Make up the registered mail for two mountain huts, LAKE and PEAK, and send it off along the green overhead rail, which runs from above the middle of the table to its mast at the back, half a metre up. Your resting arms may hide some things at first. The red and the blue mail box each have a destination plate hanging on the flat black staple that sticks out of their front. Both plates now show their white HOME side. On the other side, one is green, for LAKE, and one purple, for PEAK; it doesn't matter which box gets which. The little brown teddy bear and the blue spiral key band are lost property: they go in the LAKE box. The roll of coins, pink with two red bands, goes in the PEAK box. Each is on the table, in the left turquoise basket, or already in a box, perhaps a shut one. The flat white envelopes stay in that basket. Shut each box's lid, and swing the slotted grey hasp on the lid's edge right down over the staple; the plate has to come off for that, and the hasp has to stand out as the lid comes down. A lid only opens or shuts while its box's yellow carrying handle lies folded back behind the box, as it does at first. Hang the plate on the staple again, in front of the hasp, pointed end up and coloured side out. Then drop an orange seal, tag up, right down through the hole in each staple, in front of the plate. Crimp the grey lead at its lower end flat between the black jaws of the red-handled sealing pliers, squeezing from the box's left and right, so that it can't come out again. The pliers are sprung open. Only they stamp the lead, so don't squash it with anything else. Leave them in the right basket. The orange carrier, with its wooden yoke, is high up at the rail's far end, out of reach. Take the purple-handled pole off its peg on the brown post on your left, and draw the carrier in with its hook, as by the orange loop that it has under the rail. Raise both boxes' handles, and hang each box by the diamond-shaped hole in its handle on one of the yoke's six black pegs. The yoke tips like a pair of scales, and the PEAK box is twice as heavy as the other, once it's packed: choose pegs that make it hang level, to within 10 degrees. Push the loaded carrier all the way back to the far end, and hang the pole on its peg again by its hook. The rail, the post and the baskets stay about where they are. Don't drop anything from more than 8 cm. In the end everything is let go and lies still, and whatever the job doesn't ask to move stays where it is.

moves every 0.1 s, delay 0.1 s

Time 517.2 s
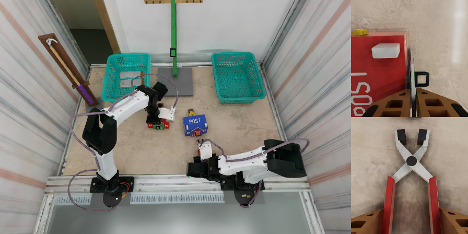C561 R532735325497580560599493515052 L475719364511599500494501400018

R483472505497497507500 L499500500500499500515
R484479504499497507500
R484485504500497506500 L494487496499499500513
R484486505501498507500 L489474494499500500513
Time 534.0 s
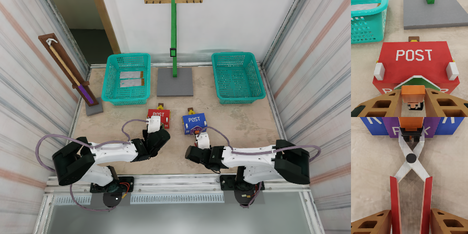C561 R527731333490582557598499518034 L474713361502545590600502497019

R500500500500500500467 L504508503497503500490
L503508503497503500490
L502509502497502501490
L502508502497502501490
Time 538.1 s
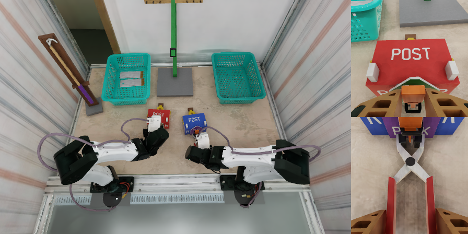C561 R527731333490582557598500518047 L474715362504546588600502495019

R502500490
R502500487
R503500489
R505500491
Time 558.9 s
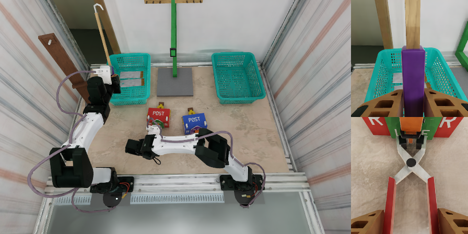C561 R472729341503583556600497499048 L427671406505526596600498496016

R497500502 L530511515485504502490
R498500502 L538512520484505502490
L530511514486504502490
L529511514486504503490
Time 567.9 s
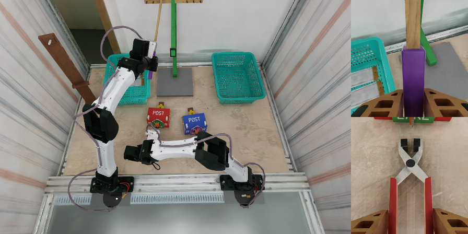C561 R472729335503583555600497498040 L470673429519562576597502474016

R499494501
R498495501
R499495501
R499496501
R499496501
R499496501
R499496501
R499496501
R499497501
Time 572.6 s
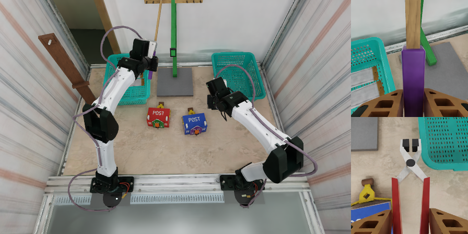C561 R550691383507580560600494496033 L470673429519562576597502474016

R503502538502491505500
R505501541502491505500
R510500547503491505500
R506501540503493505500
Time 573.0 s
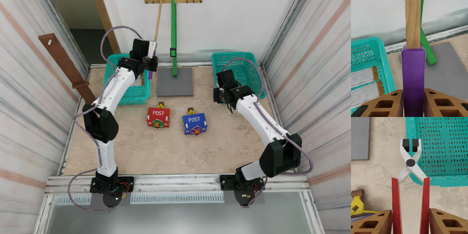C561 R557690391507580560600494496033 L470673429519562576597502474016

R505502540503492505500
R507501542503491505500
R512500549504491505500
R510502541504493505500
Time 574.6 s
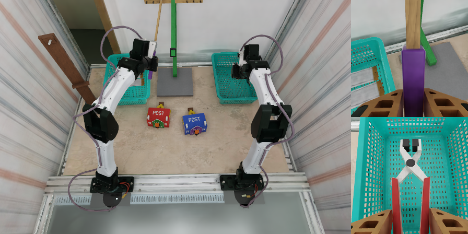C561 R579692425504579561600495499033 L470673429519562576597502474016

R506528542504494505500
R504529543504493504500
R505532551506493504500
R506543547505494504500
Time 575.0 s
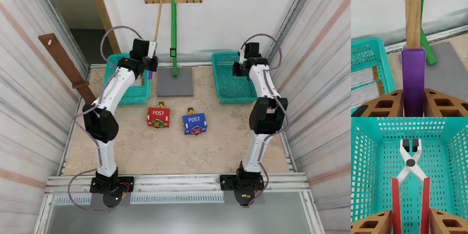C561 R582698434504579561600495500033 L470673429519562576597502474016

R506551540504494505500
R504549535504494505500
R501548531506494505500
R499548527507494504500
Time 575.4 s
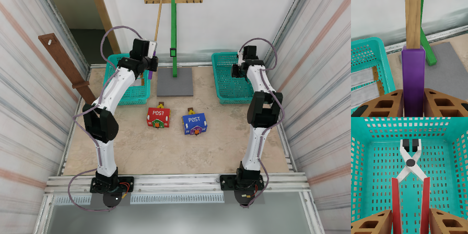C561 R585711440504581559600496500033 L470673429519562576597502474016

R497547523507494504500
R497551519505494504500
R497552516503494504500
R497548514503494504500
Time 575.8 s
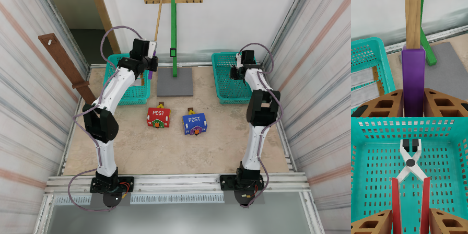C561 R585718443504579561600495500033 L470673429519562576597502474016

R496543513503494504500
R496538512503494505500
R496534511503494505500
R496534509502494505500
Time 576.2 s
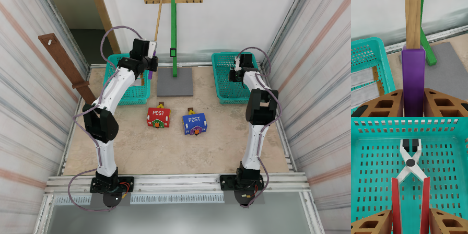C561 R585723444504578562600495500033 L470673429519562576597502474016

R496536507501494505500
R496538507501494504500
R496540506501494504500
R496539506501494504500
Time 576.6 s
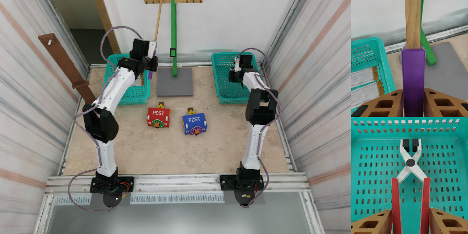C561 R585725444504578563600495500033 L470673429519562576597502474016

R496536506501495505500
R496532506501495505500
R496529506501495505500
R496529506501495505500
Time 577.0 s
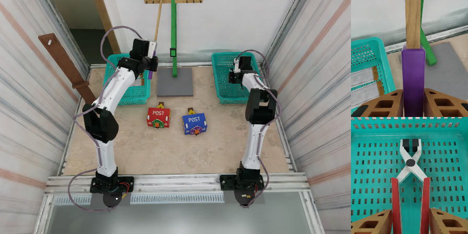C561 R585726444504578563600495500033 L470673429519562576597502474016

R496529505501495505500
R496529505501495505500
R497527504500495504500
R498516504501496503500
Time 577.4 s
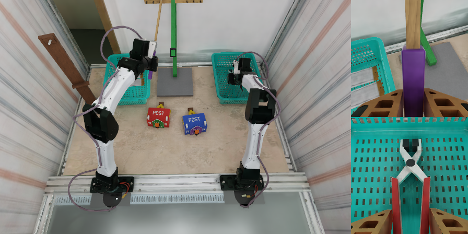C561 R584732445500578562600498502033 L470673429519562576597502474016

R498505504502497502500
R497503501
R497503500
R498502499
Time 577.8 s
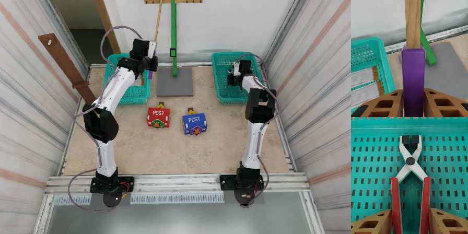C561 R584733446498577564600500504033 L470673429519562576597502474016

R499502499
R499502498
R499502498
R499502498
R499502498
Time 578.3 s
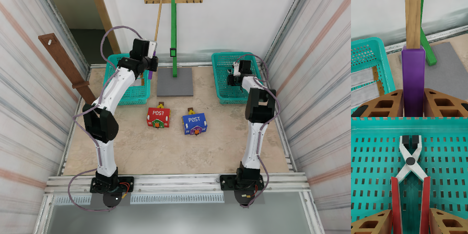C561 R584733446497577564600500504033 L470673429519562576597502474016

R500501498
R500501498
R501502498
R501501498
R500501498
R500501498
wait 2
R500503499499500500514
R500505499499500500511
R500507500499500500513
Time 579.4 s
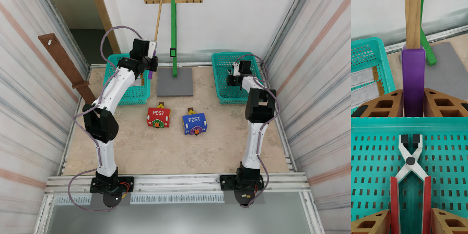C561 R584735445497578563600500504046 L470673429519562576597502474016

R501506502500500500505
R501506503
R501506503
R500502504502500499526
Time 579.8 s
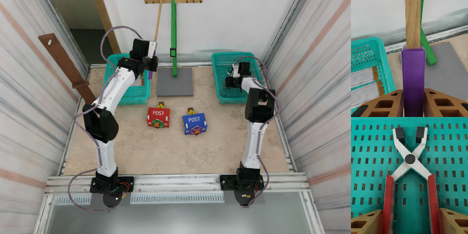C561 R584737445497579562600500504051 L470673429519562576597502474016

R500502504502500499526
R500502504502500499514
R502502503
R502502503
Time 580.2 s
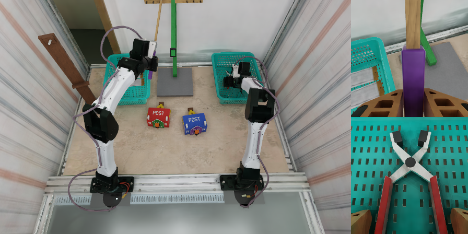C561 R584737445497578563600500505076 L470673429519562576597502474016

R502502503
R501502502
R501502501
R501479499
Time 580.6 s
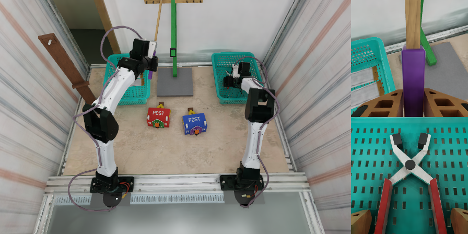C561 R584737446497577564600499505076 L470673429519562576597502474016

R501457496
R501435495
R500414494
R500415498504500500474
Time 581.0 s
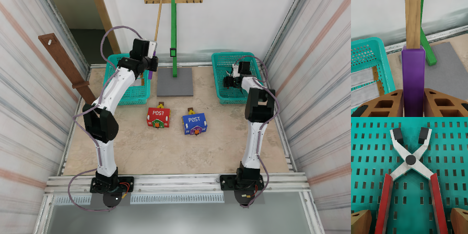C561 R584733444497581558600500505070 L470673429519562576597502474016

R500422501507500500474
R499415498509500501486
R499428498508500500500
R497412497510500501500
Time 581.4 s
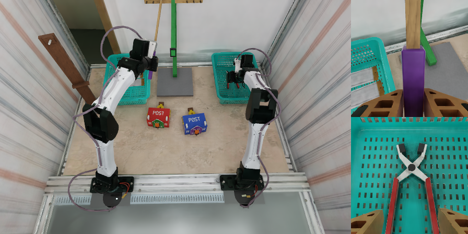C561 R584725443497582558600500505051 L470673429519562576597502474016

R498416500511500501500
R498423501512500501500
R492421498518499504500
R486419492523499508500
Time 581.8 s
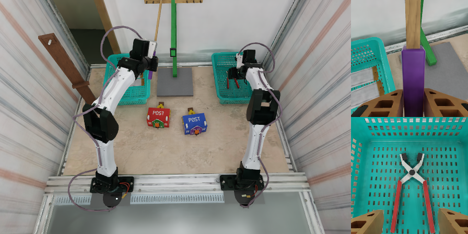C561 R584716443497580560600500505051 L470673429519562576597502474016

R487426494522499508500
R490429503521499506500
R487426508526498508500
R482426501529497510500
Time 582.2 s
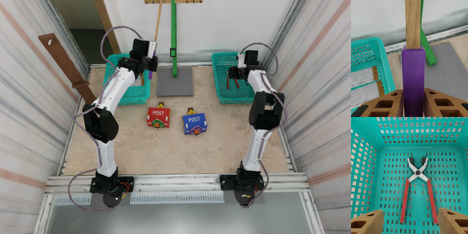C561 R581709440493573568600504506051 L470673429519562576597502474016

R478420495532496513500
R483417502530497510500
R488419509527497507500
R486419506529497508500
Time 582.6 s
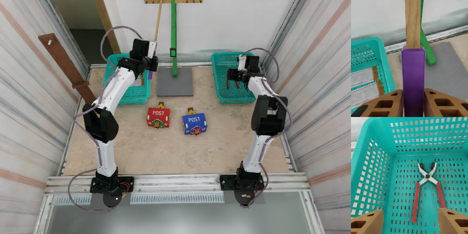C561 R578703438487562577599511508051 L470673429519562576597502474016

R482420498530495511500
R484426495526495509500
R488426501523496507500
R485419500527495508500
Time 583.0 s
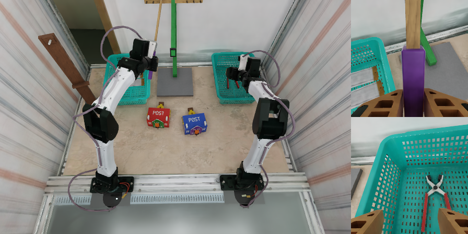C561 R575698437481551584598516512051 L470673429519562576597502474016

R487428498524496507500
R483423492527494508500
R485426495525494506500
R481419492529492508500
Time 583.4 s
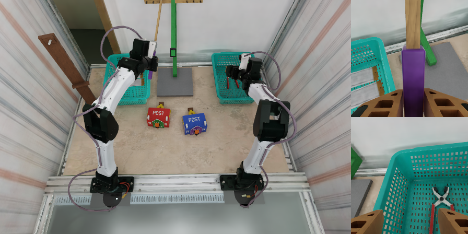C561 R573693436477540589597520516051 L470673429519562576597502474016

R483423494525493507500
R480419489528492508500
R483424491525493506500
R485430491522494505500
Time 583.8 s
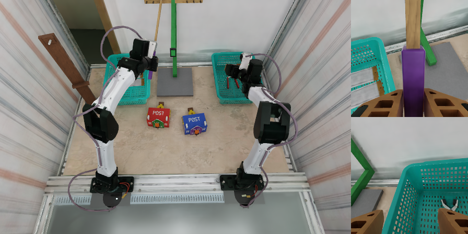C561 R571688435472529592595523521051 L470673429519562576597502474016

R481424489525492506500
R483430488522493505500
R478423483526490506500
R480426485524491505500
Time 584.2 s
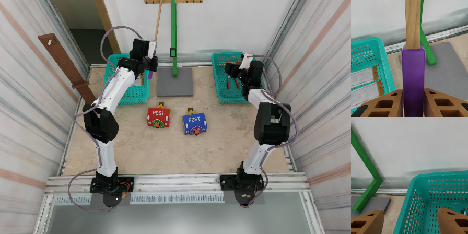C561 R568683435468518593593525527051 L470673429519562576597502474016

R482431486521492504500
R479426483524491505500
R481431483522492504500
R476424479526489505500
